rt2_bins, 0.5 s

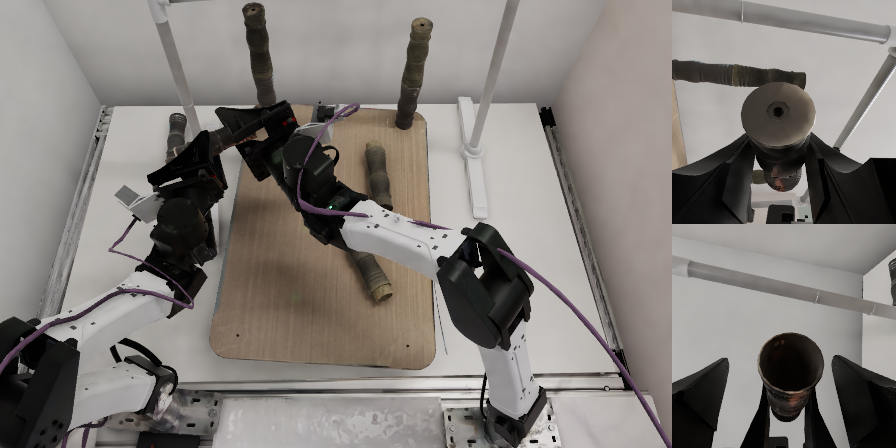R 404 185 317, 83 56 2, 12 -15 -98, 84. L 375 235 299, 96 29 6, -11 16 98, 37. Camera -141 -3 961, 50 1 -87, 5 -100 1

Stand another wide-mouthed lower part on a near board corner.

0 128 128 126 127 129 128 13 128 128 128 128 128 128 255
